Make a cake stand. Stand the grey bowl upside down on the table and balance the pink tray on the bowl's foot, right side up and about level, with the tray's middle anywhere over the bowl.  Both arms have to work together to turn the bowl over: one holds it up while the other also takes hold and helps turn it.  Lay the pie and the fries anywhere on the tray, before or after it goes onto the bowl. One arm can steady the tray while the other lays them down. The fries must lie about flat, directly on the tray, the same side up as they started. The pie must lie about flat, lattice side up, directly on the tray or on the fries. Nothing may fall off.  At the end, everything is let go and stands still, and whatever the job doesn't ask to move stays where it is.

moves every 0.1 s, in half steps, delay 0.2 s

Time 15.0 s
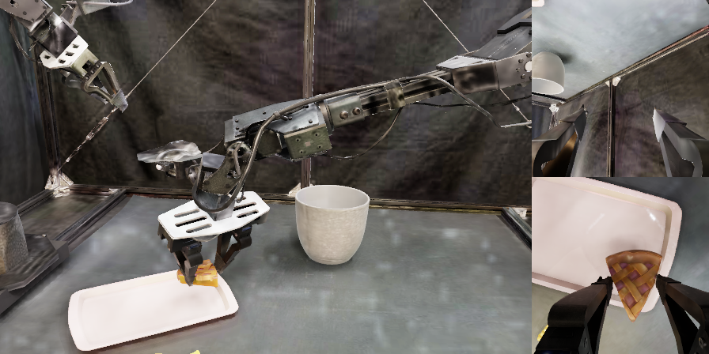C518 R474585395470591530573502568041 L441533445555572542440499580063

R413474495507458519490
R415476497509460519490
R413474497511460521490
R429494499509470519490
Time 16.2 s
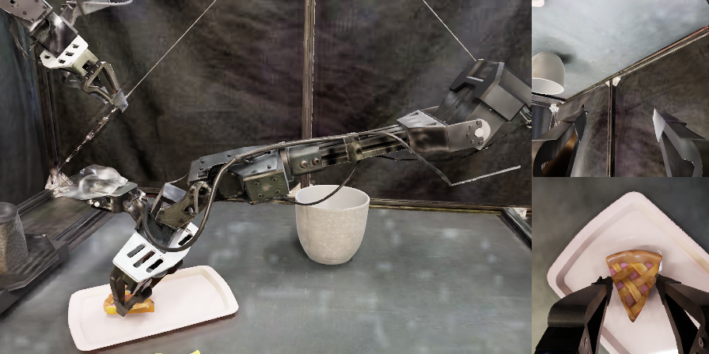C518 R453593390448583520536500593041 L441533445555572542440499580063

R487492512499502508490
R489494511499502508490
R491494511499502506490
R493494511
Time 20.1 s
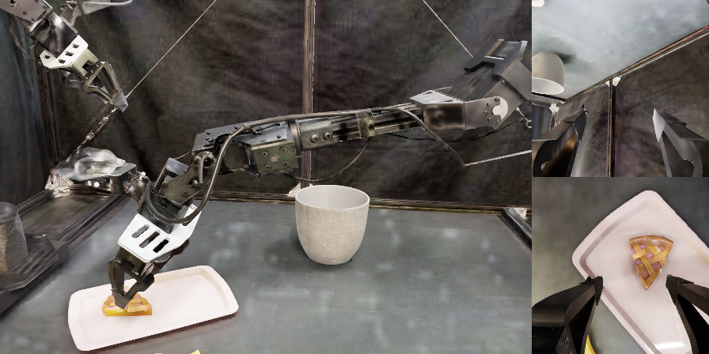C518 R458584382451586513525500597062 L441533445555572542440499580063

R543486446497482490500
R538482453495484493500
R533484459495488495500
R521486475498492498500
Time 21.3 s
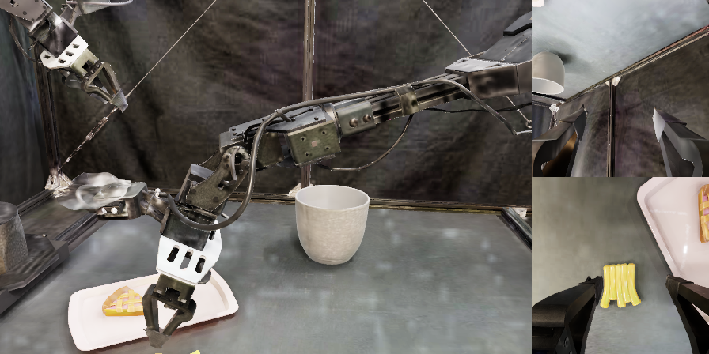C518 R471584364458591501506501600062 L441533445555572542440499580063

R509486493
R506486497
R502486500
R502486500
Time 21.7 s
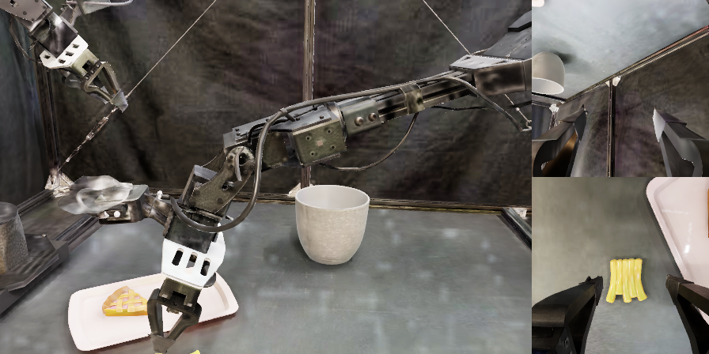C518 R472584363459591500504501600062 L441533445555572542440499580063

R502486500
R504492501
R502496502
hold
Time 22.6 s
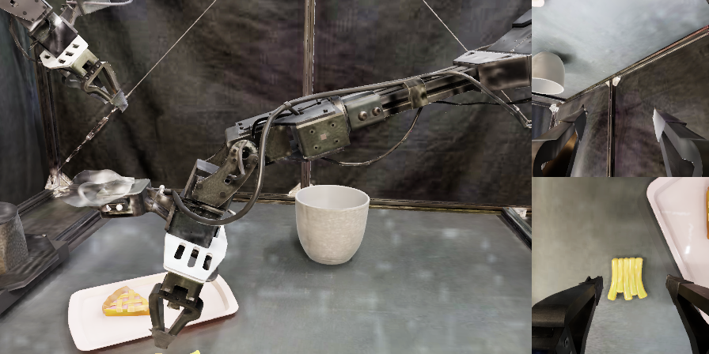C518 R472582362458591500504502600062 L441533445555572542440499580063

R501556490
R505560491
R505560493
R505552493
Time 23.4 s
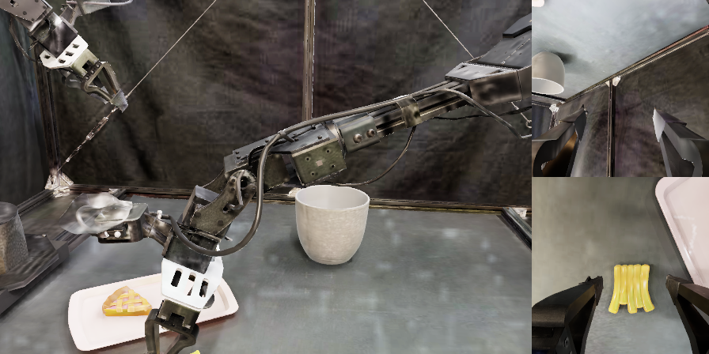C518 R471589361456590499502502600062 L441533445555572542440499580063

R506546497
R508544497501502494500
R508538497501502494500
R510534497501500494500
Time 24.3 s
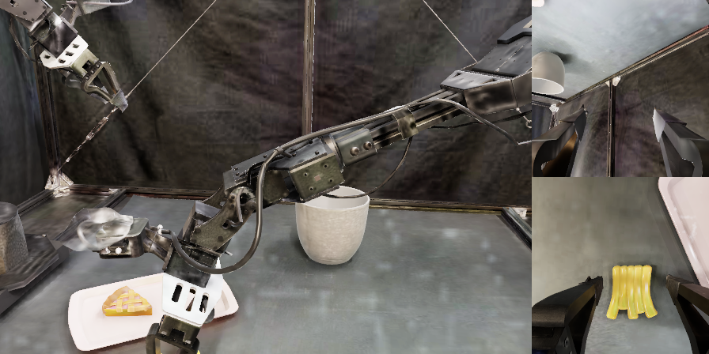C518 R471594361457590500503502600062 L441533445555572542440499580063

R503510496
R502506498
hold
hold
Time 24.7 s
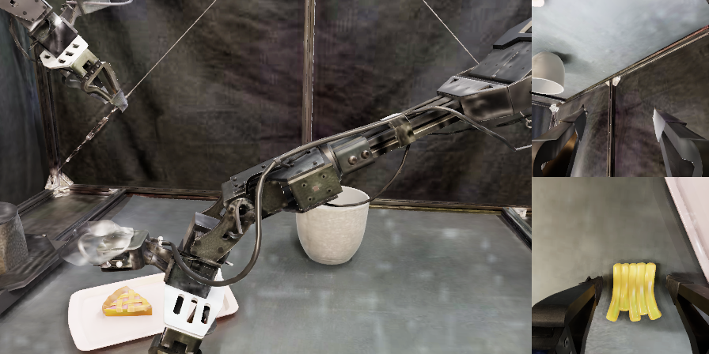C518 R472596361458591500502501600062 L441533445555572542440499580063

hold
R500502502500502500460
R500502502500500500460
R500502502500500500460
R501504504500500500460
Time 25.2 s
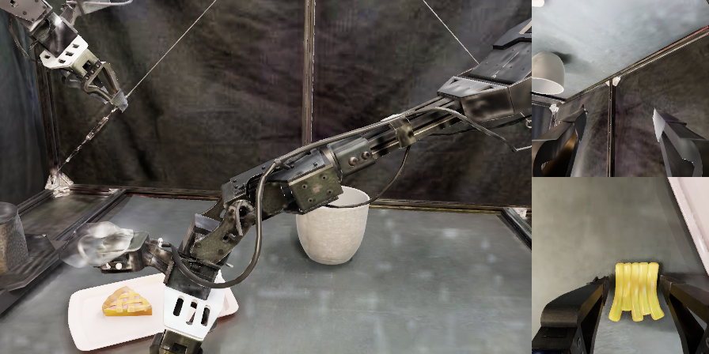C518 R472596360458591499502502600043 L441533445555572542440499580063

R499502504500500500460
R501502504500500500460
R501502504
hold
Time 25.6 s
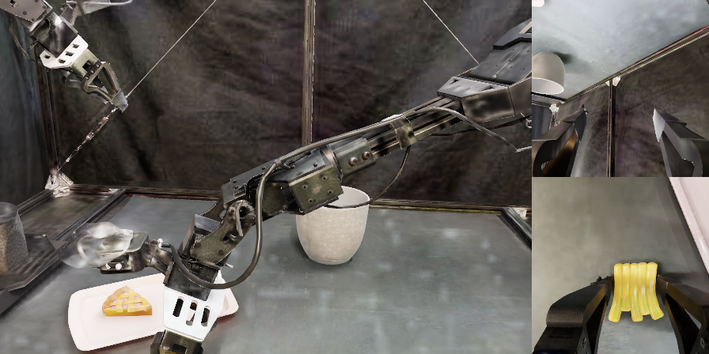C518 R472596360458591499502502600043 L441533445555572542440499580063

R501502504
R501500504
R499466508
R500430512
R497422539500496498490
R486416560499494504490
R482420575499494506490
R481434583499492506490
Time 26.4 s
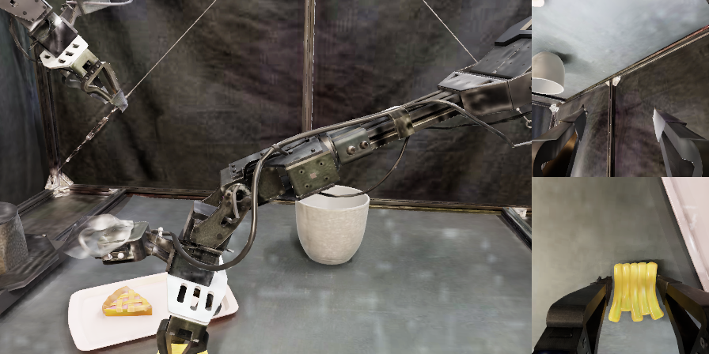C518 R473592365463593499499501600043 L441533445555572542440499580063

R482444579499490506490
R482452575497490506490
R482458551497494506490
R485470552497494506490
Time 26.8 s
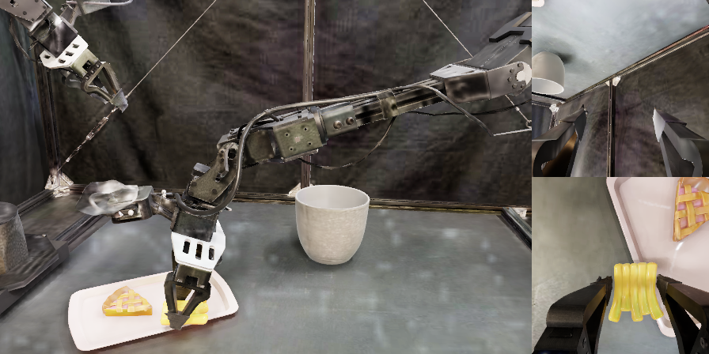C518 R472587381463593496493501600043 L441533445555572542440499580063

R485480558499490506490
R487484568499488506490
R489484554499494506490
R491500539497498506490
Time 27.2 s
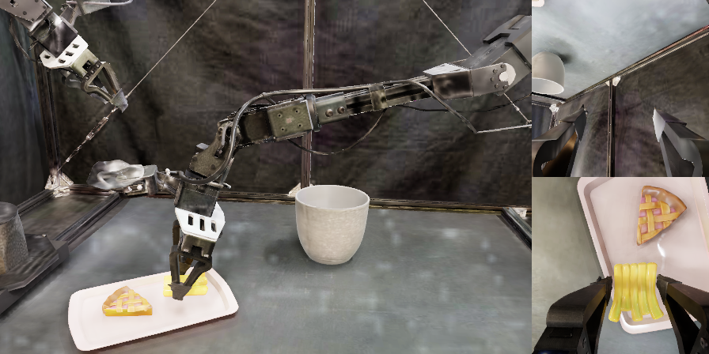C518 R471585392462592494486501599043 L441533445555572542440499580063

R490512519497496506490
R488518514499494506490
R493514509
R495512505
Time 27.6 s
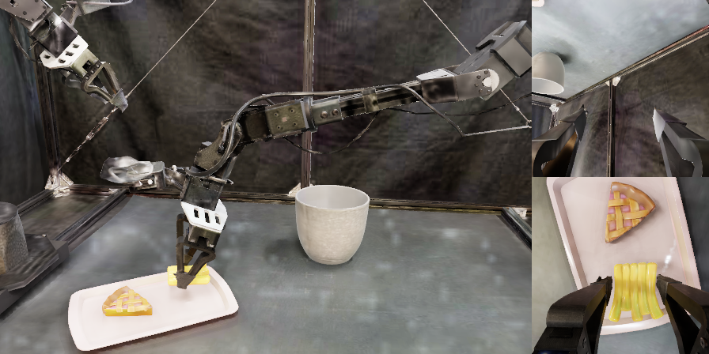C518 R470589398460591492484502599043 L441533445555572542440499580063

R494510499
R497514494
R497512492
R497510492
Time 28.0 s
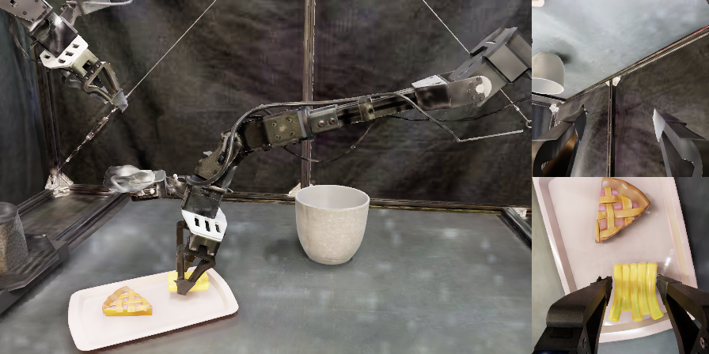C518 R470592400459591492484501599043 L441533445555572542440499580063

R497510492
R497510492
R499506492
R497498492
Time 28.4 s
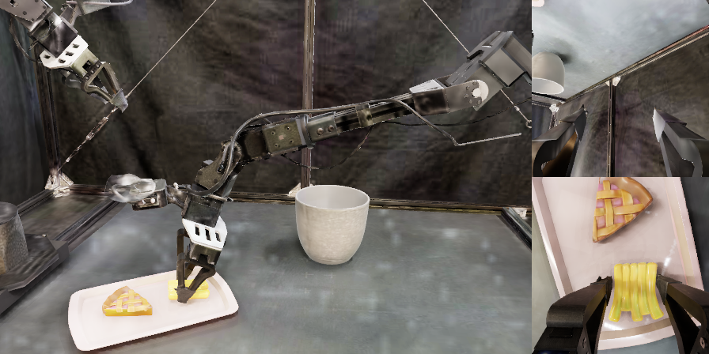C518 R470595400459591492484501599043 L441533445555572542440499580063

R497496492
R497492492
R497492492
R497492492
R497492494
R498494496
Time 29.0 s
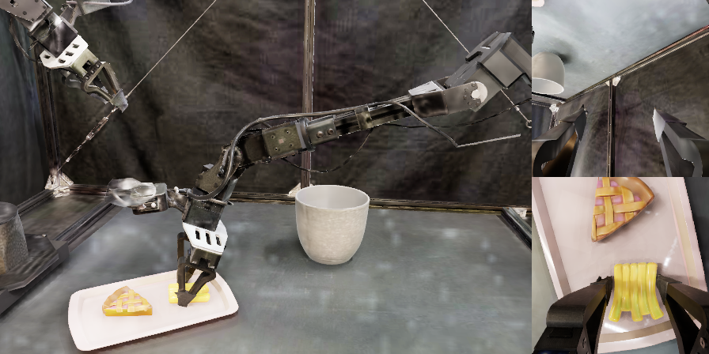C518 R470596400459591492484502599043 L441533445555572542440499580063

R498494498
R498494496
R498494498
R498494498
R498494498
R500496498
R498494498
hold
R500496498
R498494498
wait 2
R498496498500500500521 L500500500500500500481
R500498500500500500521 L500500500500500500481
R500498500500500500518 L500500498500500500489
R498496502
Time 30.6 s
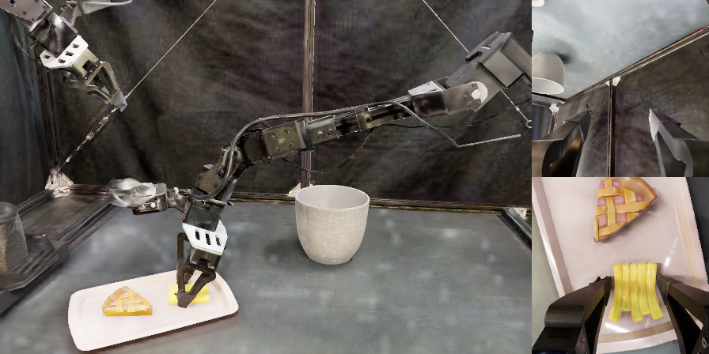C518 R470596399459591491484502599060 L441533445555572542440499580046

hold
hold
hold
hold
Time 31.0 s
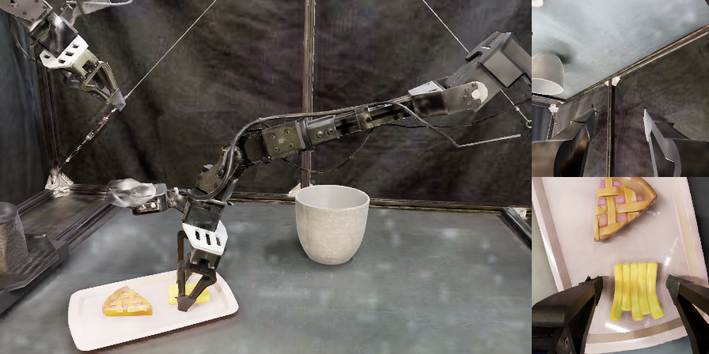C518 R470596399459591491484502599062 L441533445555572543440499580045

hold
R498466502
R502438502
R502434502
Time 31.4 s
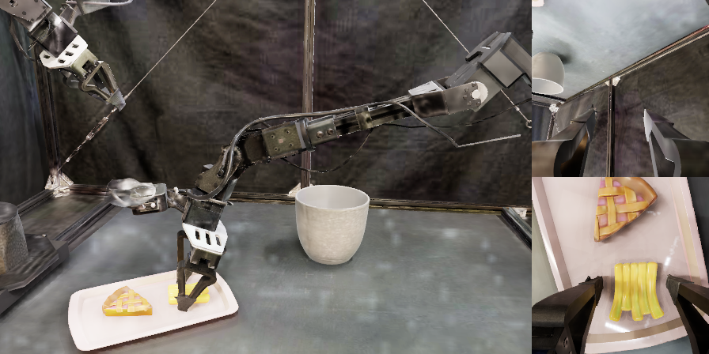C518 R470595399460591491484502599062 L440533445555572543440499580045

R523438505500506498500
R545444506499510494500
R562446508499512492500
R551470507499508492500
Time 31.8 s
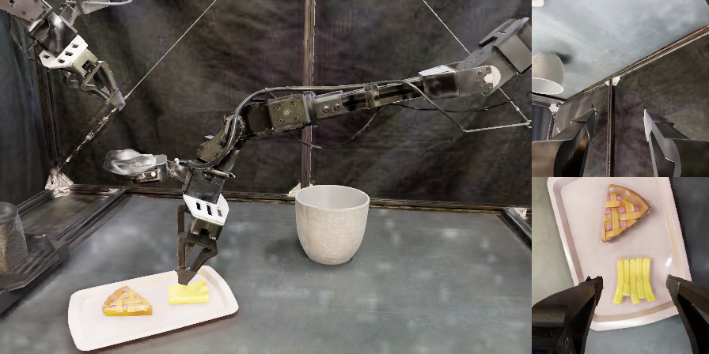C518 R472582399459591492485502599062 L440533445555572543440499580045

R556480513499510492500 L514506496499508504500
R570482513499512492500 L528512494497514508500
R581478518499516492500 L539514493495516511500
R565486518499514494500 L533508494497514508500
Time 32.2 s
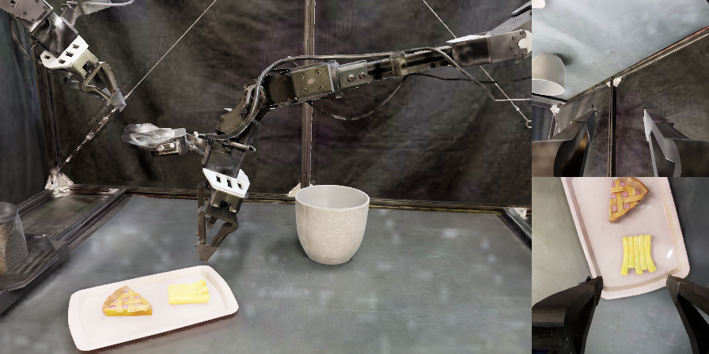C518 R481574399462592494489502599062 L442535445555574540442499582045

R565490518499512494500 L537506491497516508500
R573488519499514494500 L545510490498520512500
R581482518499516494500 L553514487496522513500
R563490516499514494500 L543508490497518510500
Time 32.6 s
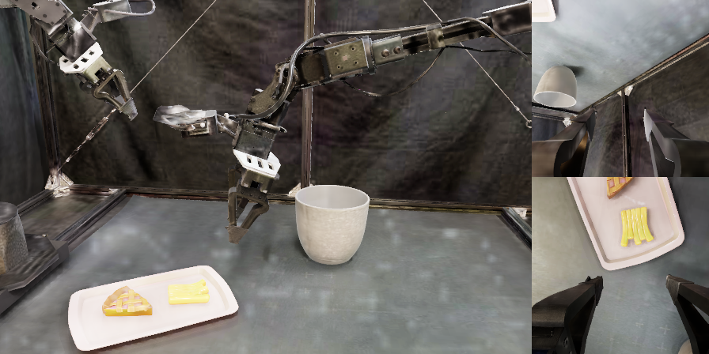C518 R492568400463593496496502600062 L448538443553578533450497587045

R565492518499514496500 L545508490497518508500
R573492515499514496500 L551512487497520510500
R581484518499516496500 L559516486498524512500
R563494518499514496500 L547510488497518508500
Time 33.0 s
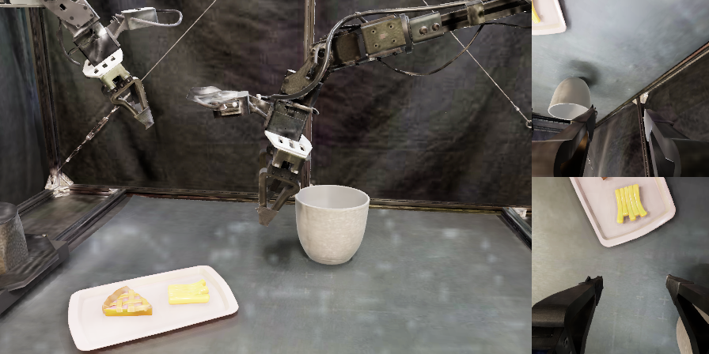C518 R502562402462593499503502600062 L455541441549583525460496592045

R565496518500514498500 L549508490497518506500
R573496515500516498500 L559510486497520506500
R581488516500518500500 L568516483497524508500
R563498516500514498500 L553510485497520506500
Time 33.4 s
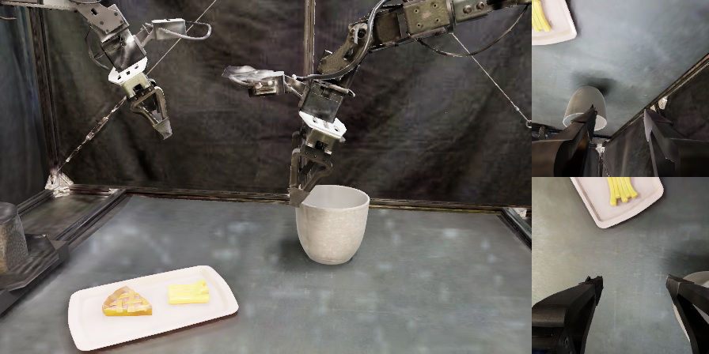C518 R513556403460592503510501599062 L464545439545588517472496596045

R562500514500514498500 L555510487499520504500
R571500515500516500500 L565512486497520504500
R579492516500520502500 L574516480497524506500
R561502516500516500500 L558510484498520502500
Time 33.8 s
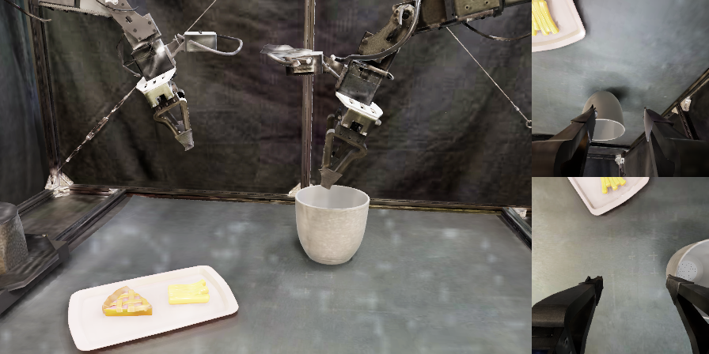C518 R524550404457590507517501598062 L474549436541591509485497599045

R561504516500516502500 L558508484498518500500
R567502516501518504500 L566512483498520500500
R577494516501520506500 L576514482498522500500
R558504515500516502500 L558506484498518498500
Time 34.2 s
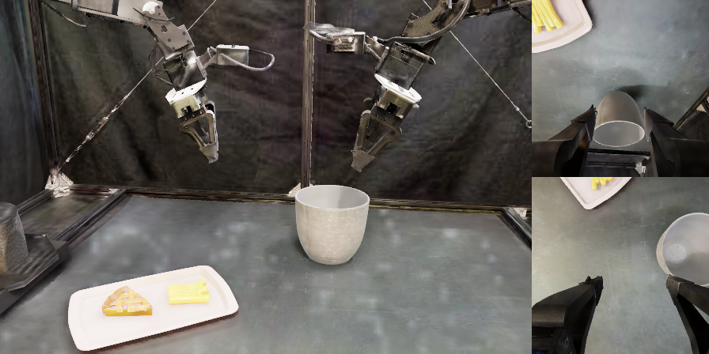C518 R535543406452587512526501597062 L484554433538592503497498600045

R558506515501516504500 L558506484498516498500
R565506516501518506500 L568508483498518496500
R573498517503522510500 L578510480499522496500
R555508517501518504500 L558502482499518494500
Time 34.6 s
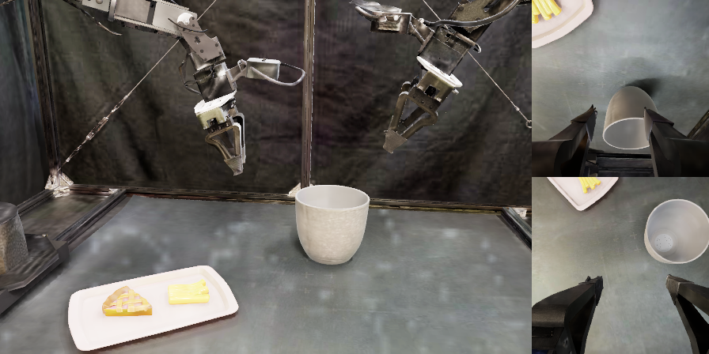C518 R546538407446582519534501594062 L495559430536593497508500600045

R544512514500514502500 L560502484499516494500
R540518515500514502500 L567502485499516492500
R540516513500514502500 L566504483499518492500
R534518514498514500500 L558500484499516492500
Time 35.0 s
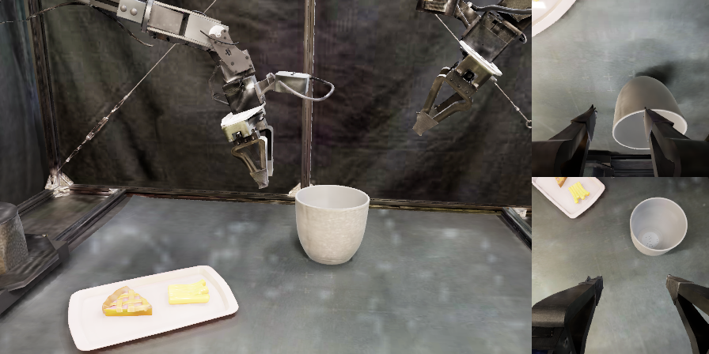C518 R555533408440576526542502591062 L505563428535593493519501598045

R520526512498510496500 L539490489499510492500
R507534511495506493500 L533488492499508492500
R499536508495504491500 L533484492499506492500
R497538508494504489500 L531486492501508492500
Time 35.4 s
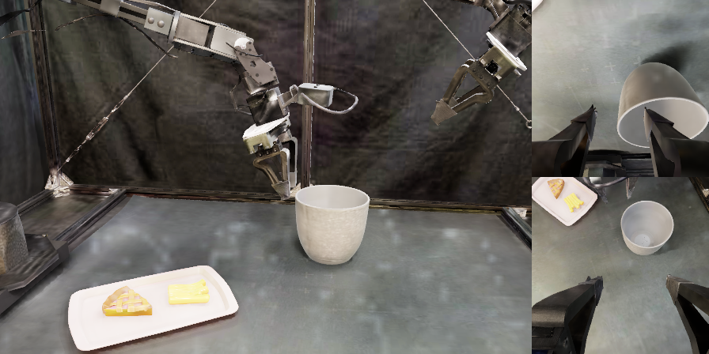C518 R559530408438572530546502589062 L512567426535593489526501597045

R497538508494502489500 L529482492501508492500
R497536508494502489500 L525482493499506492500
R497528506495502491500 L523480493499504492500
R499518504 L522480495499504492500
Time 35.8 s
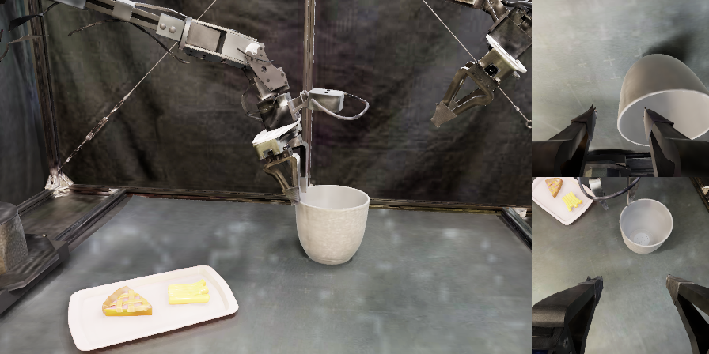C518 R559532409440574530547502588062 L516568425535593488529501596045

R501510504 L523480493501506492500
R500506500 L520478495501506492500
L516476496501504492500
L510474497499502492500
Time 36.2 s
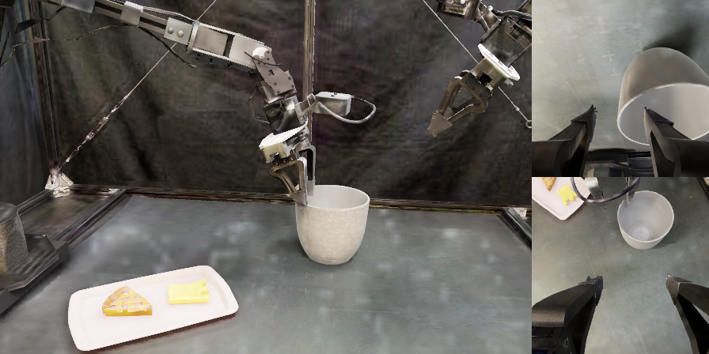C518 R559534410442576529548503588062 L519570424536593487531501595045

L508472499499500492500
L508472499501502492500
L506472499501502494500
L506474499501500494500
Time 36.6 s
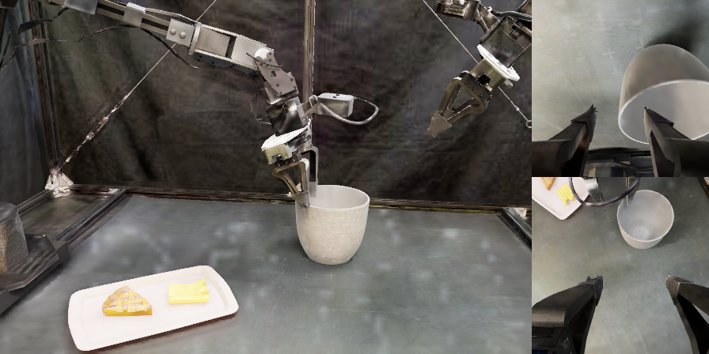C518 R559535410442576529548502588062 L519570424536592486532501595045

L504476499
L502484500
L502488500
L502494500
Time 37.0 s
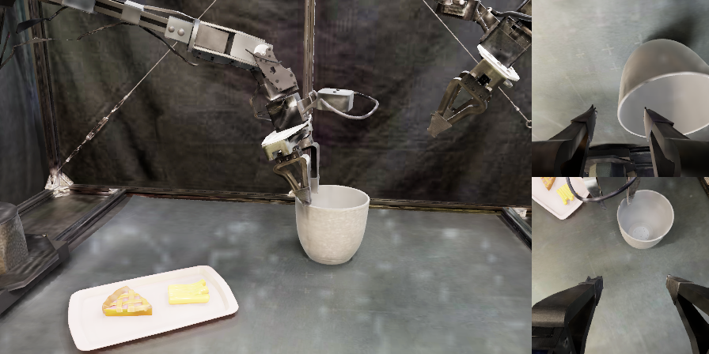C518 R559535410442576529548502588062 L520567424538592487532500595045

L500498500
hold
hold
hold
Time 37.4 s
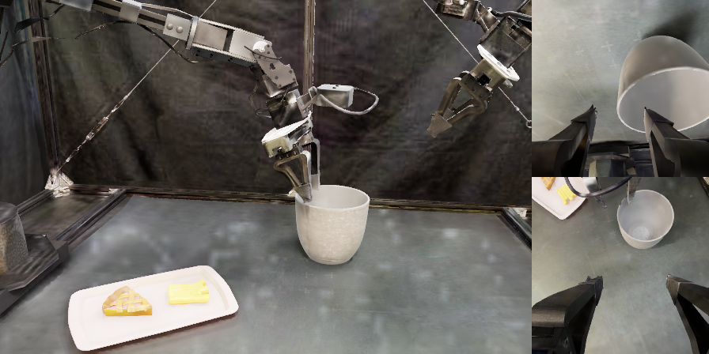C518 R559535410442576529548502588062 L520566424539591487532500595045

hold
L508522499
L516538498
L518550496
L512546496
L510542497
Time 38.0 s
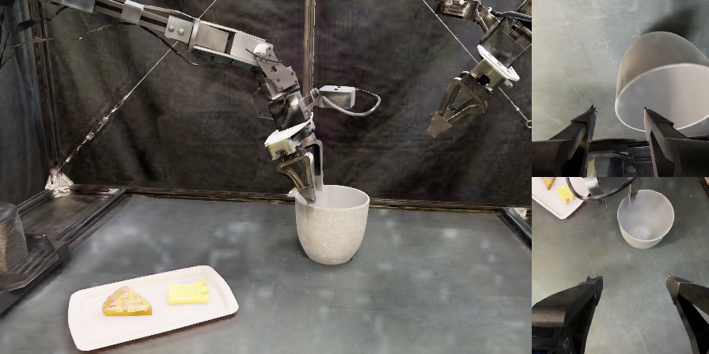C518 R559535410442576529547502588062 L522569423540591487532499595045

L510538497
L510538497
L510534497
L508534497
